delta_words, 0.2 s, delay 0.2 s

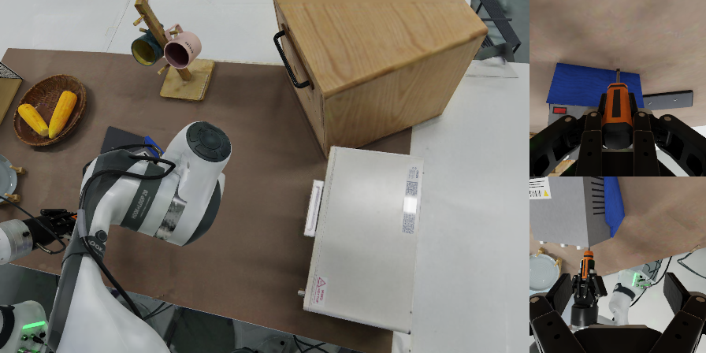R -377 681 217, -64 77 -1, 46 36 -81, 88. L -646 806 228, 26 84 47, -85 -3 52, 26. Camera 924, -17 92 35, 98 18 0

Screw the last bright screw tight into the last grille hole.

L right 9 down 5 near 1 tipright 2 close 26
